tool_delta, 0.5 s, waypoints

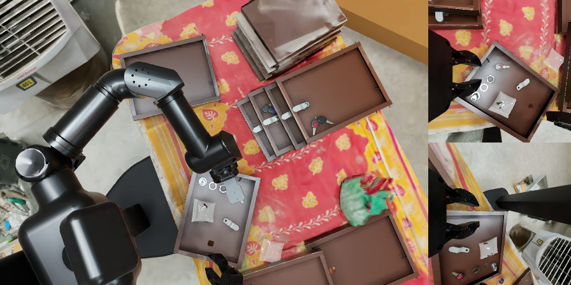R -12 1178 -322, -48 83 28, 22 -19 96, 44. L 41 1176 -14, 9 97 -22, -92 0 -38, 39. Camera 1229, 0 100 9, 100 0 0

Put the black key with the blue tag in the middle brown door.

R500500500500500500501 L352546474500484501501
